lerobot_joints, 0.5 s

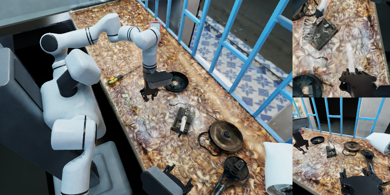R joints -26 79 -20 -103 -72 -103 142, 238 -418 138, 74 30 -60, 39 -92 2, 62. L joints -103 -95 118 56 92 103 -151, 318 -36 50, -2 -7 -100, -99 13 1, 27. Camera 72 -502 754, 27 54 -80, 90 -44 0
{"right_j1.pos": -25.5, "right_j2.pos": 79.3, "right_j3.pos": -20.4, "right_j4.pos": -103.0, "right_j5.pos": -71.6, "right_j6.pos": -102.8, "right_j7.pos": 141.8, "right_grip.pos": 100, "left_j1.pos": -103.0, "left_j2.pos": -95.2, "left_j3.pos": 118.1, "left_j4.pos": 56.5, "left_j5.pos": 92.1, "left_j6.pos": 103.0, "left_j7.pos": -151.5, "left_grip.pos": 43}

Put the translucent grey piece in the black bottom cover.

{"right_j1.pos": -25.5, "right_j2.pos": 79.3, "right_j3.pos": -20.4, "right_j4.pos": -103.0, "right_j5.pos": -71.6, "right_j6.pos": -102.8, "right_j7.pos": 141.8, "right_grip.pos": 100, "left_j1.pos": -103.3, "left_j2.pos": -94.7, "left_j3.pos": 119.4, "left_j4.pos": 59.8, "left_j5.pos": 92.3, "left_j6.pos": 105.3, "left_j7.pos": -149.7, "left_grip.pos": 42}
